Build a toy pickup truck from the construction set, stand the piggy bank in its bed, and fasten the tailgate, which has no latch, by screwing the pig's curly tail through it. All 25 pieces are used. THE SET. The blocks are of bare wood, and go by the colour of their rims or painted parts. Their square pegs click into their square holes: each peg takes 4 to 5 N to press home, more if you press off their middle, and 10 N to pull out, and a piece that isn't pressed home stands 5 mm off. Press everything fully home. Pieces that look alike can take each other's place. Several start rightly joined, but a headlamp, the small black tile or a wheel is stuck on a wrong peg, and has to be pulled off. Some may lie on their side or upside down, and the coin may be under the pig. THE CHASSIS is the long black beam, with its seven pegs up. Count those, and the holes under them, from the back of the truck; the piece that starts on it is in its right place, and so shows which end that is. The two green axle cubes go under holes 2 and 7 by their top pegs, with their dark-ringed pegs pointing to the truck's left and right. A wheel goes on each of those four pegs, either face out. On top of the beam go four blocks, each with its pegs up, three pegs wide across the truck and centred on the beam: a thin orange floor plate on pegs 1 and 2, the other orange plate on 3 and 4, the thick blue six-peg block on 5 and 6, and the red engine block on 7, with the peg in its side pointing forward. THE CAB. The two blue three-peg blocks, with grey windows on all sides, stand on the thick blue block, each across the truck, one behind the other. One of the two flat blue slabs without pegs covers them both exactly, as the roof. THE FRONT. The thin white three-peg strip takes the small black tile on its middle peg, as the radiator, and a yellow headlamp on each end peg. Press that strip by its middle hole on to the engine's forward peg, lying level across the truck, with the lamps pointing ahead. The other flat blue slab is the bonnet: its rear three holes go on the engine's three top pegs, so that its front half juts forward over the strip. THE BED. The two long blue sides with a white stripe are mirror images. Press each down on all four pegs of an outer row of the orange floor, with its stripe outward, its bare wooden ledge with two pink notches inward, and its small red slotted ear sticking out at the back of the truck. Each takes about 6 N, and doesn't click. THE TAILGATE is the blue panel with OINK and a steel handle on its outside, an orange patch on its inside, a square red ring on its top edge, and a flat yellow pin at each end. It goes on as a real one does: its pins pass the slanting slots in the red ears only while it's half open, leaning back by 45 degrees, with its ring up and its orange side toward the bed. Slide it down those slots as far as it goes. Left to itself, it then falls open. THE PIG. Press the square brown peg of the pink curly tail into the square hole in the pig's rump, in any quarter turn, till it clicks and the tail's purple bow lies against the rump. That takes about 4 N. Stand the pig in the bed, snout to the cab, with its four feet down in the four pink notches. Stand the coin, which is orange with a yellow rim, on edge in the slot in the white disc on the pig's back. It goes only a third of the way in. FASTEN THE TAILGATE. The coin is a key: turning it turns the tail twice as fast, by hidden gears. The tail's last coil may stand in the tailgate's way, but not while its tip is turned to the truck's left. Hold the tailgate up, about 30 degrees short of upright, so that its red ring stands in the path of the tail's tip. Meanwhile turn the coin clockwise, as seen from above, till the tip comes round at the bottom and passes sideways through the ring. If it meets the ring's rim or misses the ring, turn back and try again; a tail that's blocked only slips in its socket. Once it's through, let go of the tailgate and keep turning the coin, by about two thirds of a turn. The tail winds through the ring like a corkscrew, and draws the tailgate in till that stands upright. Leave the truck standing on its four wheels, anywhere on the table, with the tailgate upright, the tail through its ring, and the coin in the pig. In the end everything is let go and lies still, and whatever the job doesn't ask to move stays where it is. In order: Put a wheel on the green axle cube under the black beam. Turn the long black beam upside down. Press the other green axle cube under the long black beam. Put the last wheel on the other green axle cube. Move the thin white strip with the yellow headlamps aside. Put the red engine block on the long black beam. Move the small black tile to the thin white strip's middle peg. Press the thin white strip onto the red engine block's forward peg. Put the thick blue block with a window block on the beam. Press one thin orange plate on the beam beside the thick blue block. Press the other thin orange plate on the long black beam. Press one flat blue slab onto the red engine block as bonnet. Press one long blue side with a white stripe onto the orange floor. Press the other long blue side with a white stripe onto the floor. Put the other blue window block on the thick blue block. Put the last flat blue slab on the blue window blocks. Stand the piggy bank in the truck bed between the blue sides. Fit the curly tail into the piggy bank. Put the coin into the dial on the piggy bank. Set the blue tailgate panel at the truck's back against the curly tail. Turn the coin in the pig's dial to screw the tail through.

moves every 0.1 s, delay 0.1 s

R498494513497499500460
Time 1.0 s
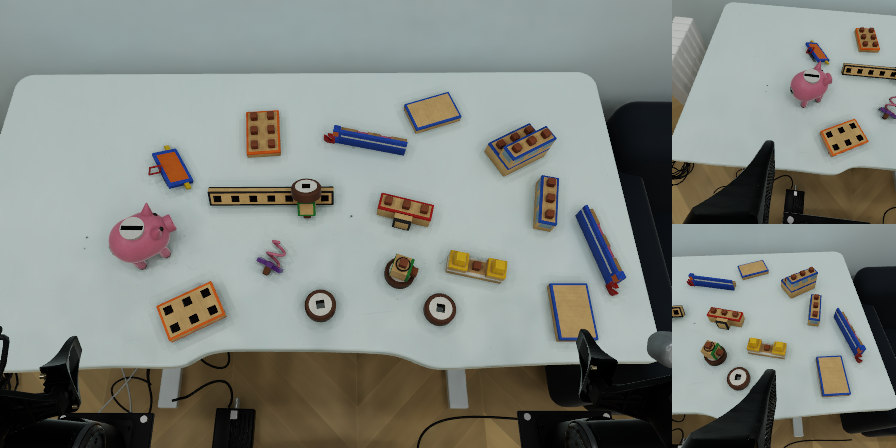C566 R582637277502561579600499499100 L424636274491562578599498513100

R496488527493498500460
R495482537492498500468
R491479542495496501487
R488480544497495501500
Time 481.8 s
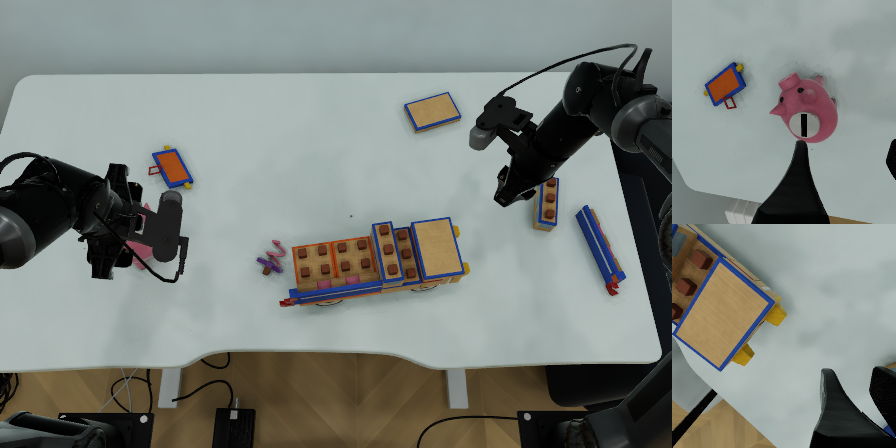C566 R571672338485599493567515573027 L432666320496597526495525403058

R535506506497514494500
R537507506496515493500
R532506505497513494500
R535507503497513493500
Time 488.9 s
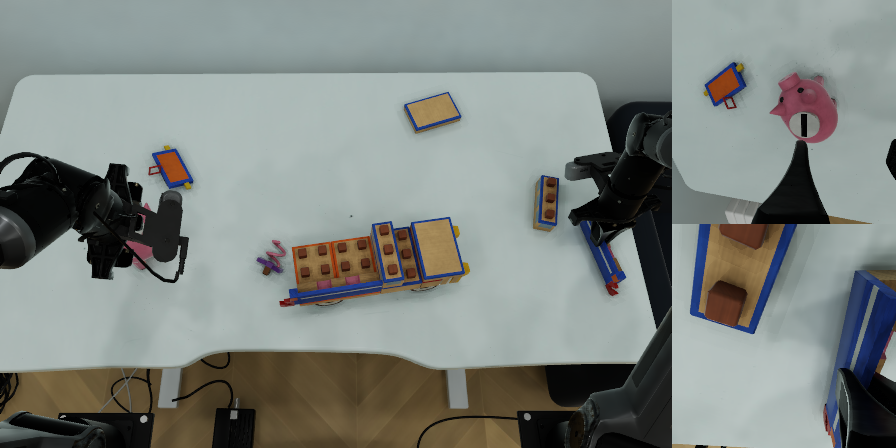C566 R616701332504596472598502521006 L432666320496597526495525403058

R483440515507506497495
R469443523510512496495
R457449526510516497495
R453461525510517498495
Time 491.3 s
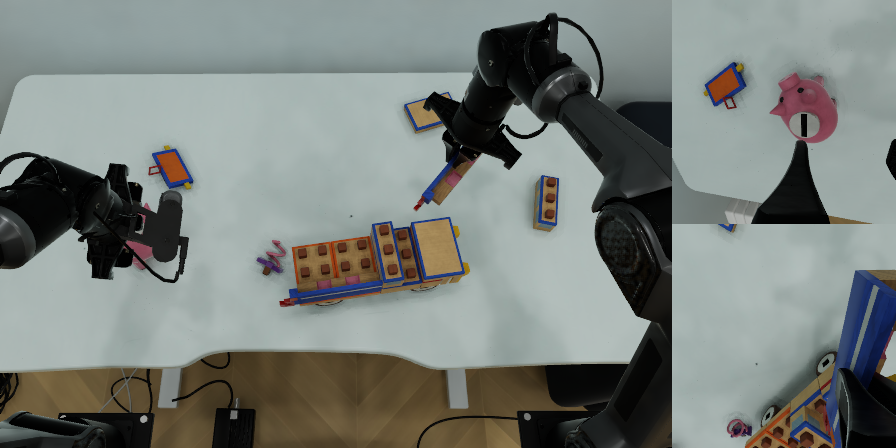C566 R542663348492600503574508433006 L432666320496597526495525403058

R452485489500515508495
R452485487499515508495
R453485487499515508495
R453486486499515508495
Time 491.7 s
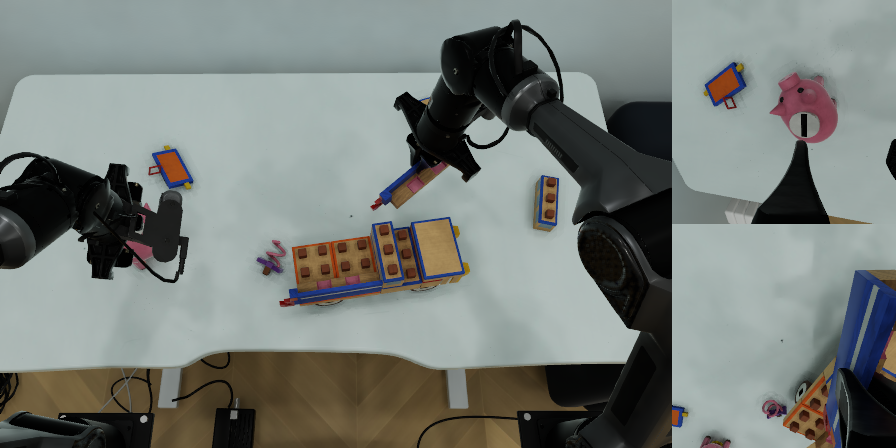C566 R529661345486599503561511422006 L432666320496597526495525403058

R453488484498515507495
R455489483498514507495
R455491481497514507495
R455494479496515507495
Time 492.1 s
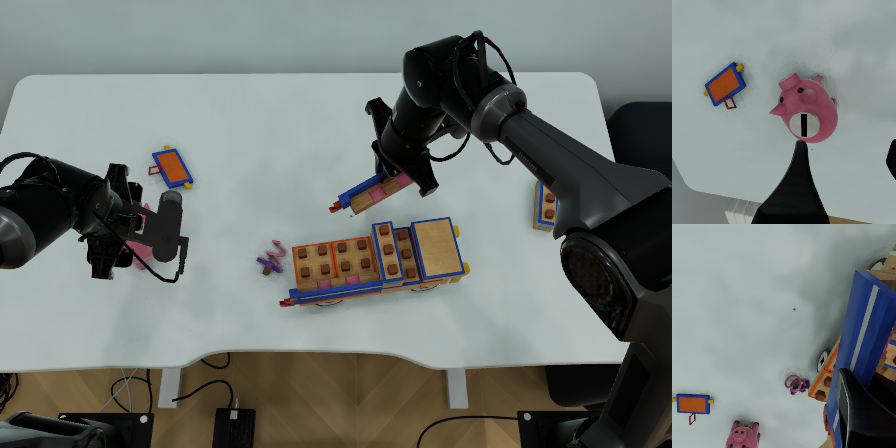C566 R518660340483598503549511414006 L432666320496597526495525403058

R457495480496514507495
R458501479495515507495
R460506479494514506495
R464508479494514505495
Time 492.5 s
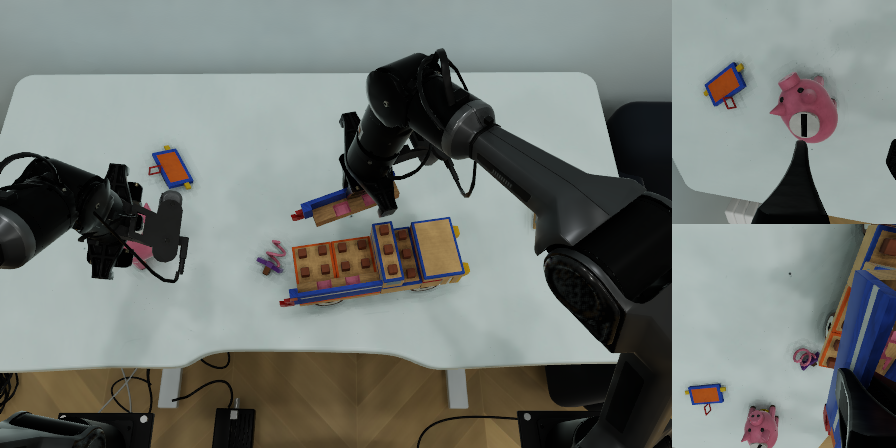C566 R504660334478597501532508406006 L432666320496597526495525403058

R474506484496509503495
R484510489497507502495
R491513493498505502495
R494516493498504502495
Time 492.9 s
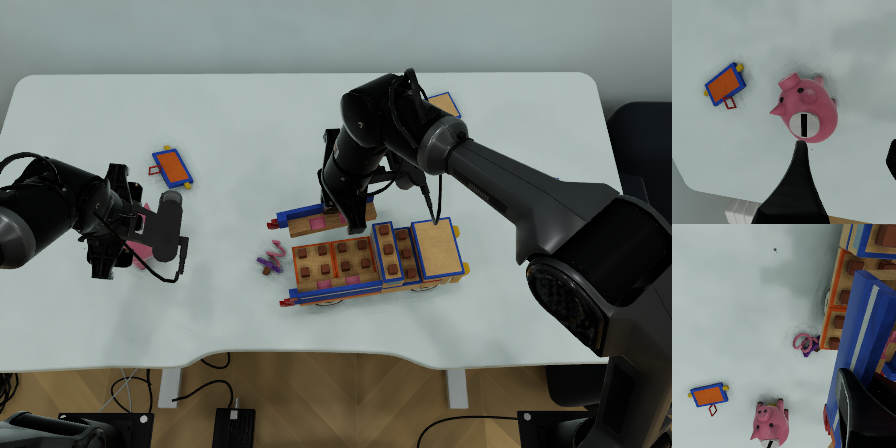C566 R500664330477597499524505403006 L432666320496597526495525403058

R494514493498503502495
R494510494498502502495
R493507495498502501495
R493506495
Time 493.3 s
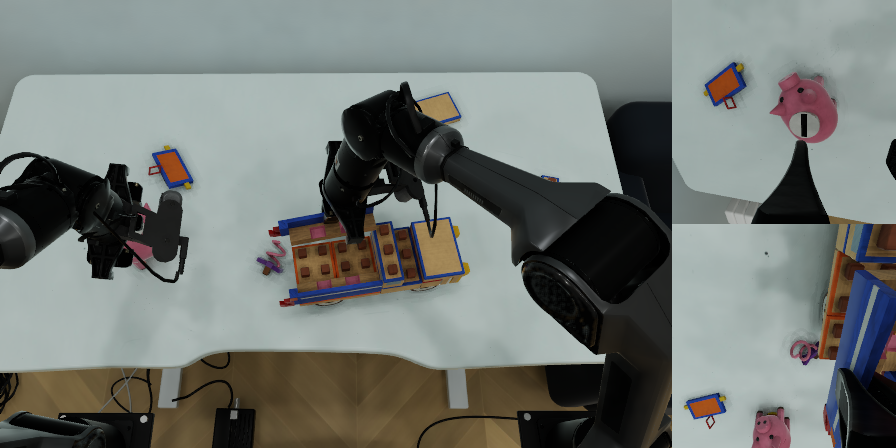C566 R500669329476597498521503402006 L432666320496597526495525403058

R494507495499502501495
R494507495499502502495
R494505495
R494502496
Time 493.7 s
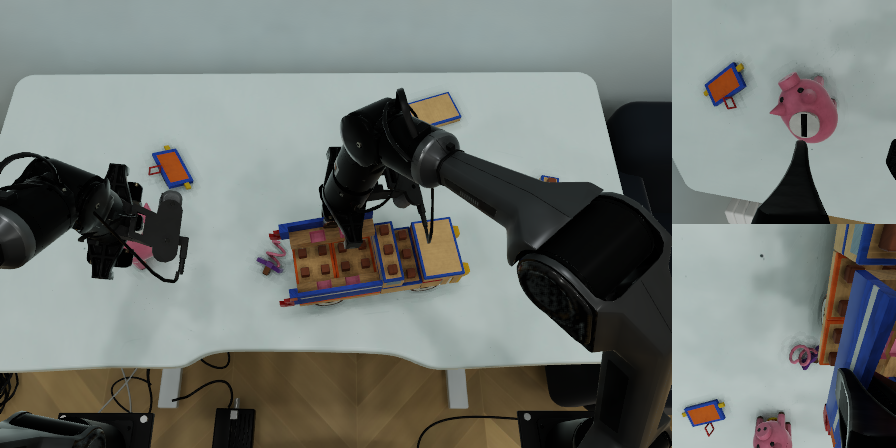C566 R500672329477597498519502402006 L432666320496597526495525403058

R494499497
R494498497
R494498497
R494498497
R494498497
R494497497
R494498497
R495498497
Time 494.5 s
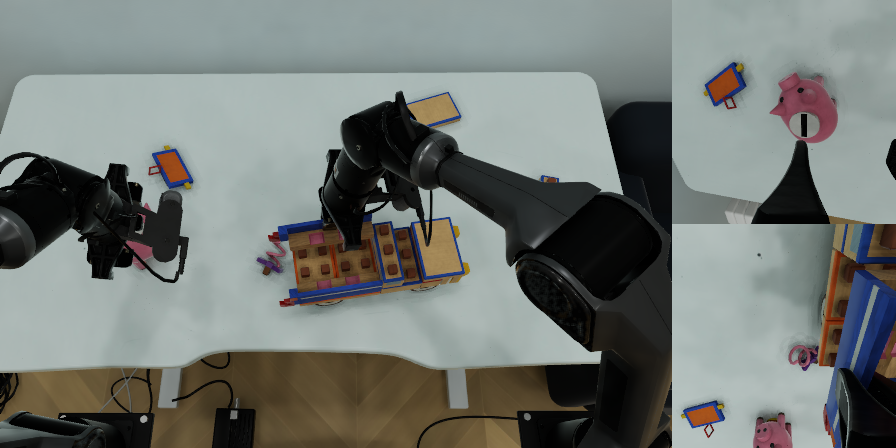C566 R499672328476597498518502402006 L432666320496597526495525403058

R496498498
R496498498
R496498498
R496498498
R496498498
R496498498
R496498498
R497498498
R498498499
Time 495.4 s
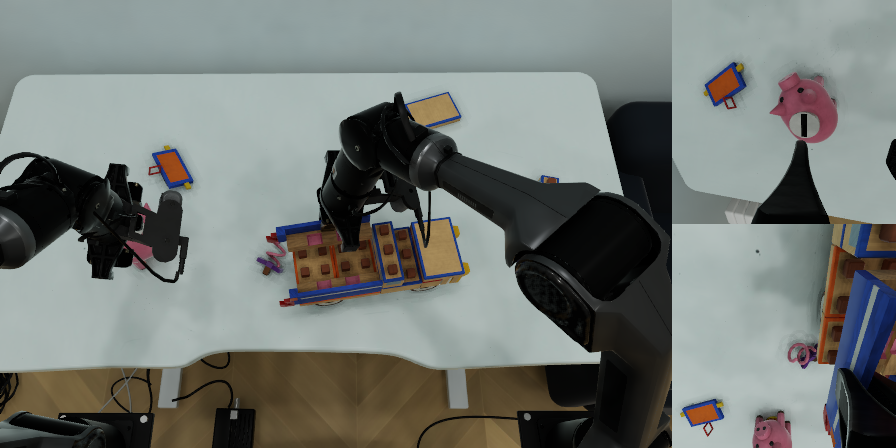C566 R499672328475597497518502402006 L432666320496597526495525403058

R499498500
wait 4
R501502502
R503506503500501501495
R503511503
R503515502
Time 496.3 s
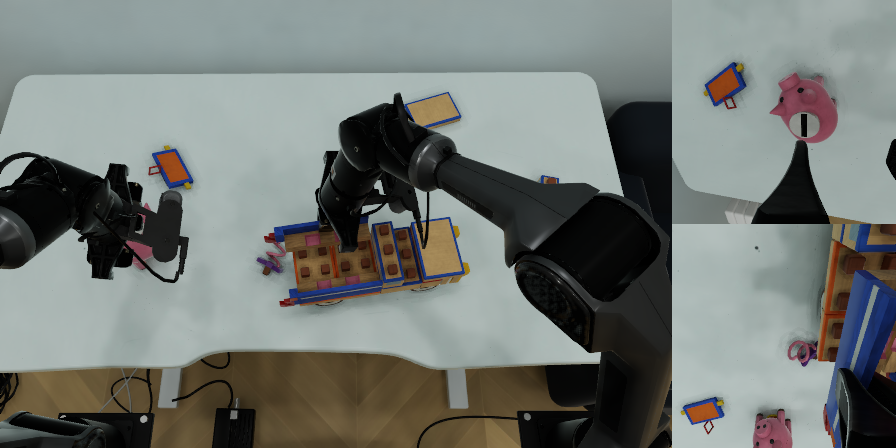C566 R498673328474597498517502401006 L432666320496597526495525403058

R504513502
R504512502
R504511502
R505512502
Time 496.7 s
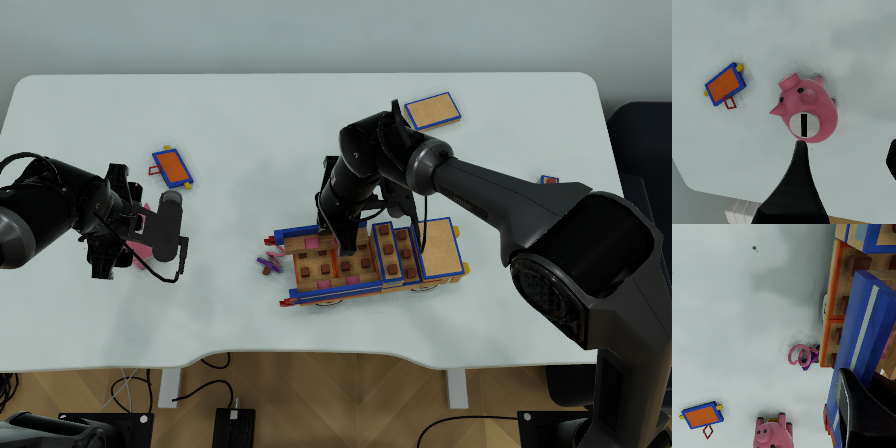C566 R498676328474596498517502401006 L432666320496597526495525403058

R505510502
R505511502
R506511502
R507512502
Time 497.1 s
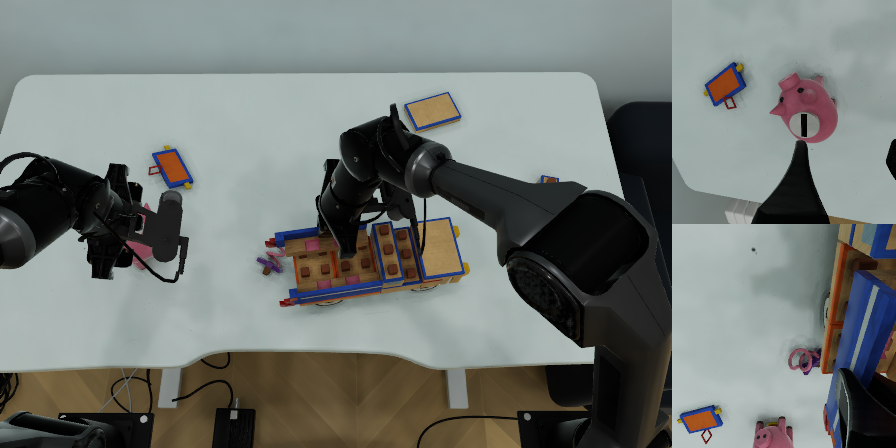C566 R498678328474596498517502401006 L432666320496597526495525403058

R506509502
R505506502
R505504502
R505504502
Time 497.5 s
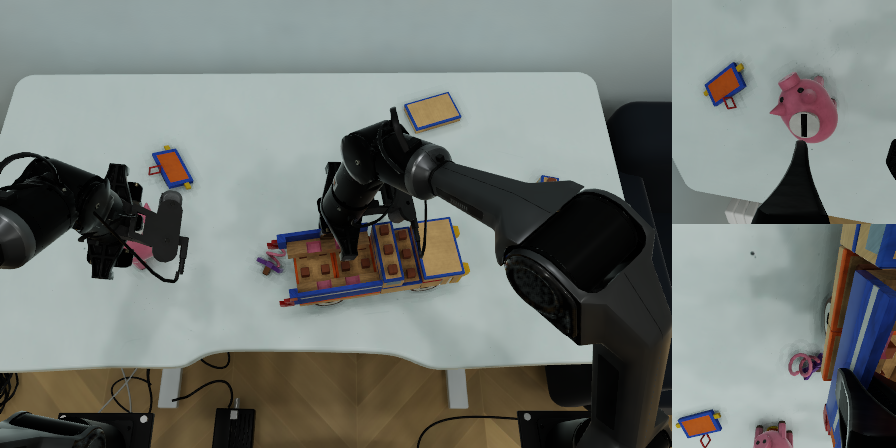C566 R498680328474596498517502401006 L432666320496597526495525403058

R505504502
R505504502
R505504502
R504503501
R502502501
hold
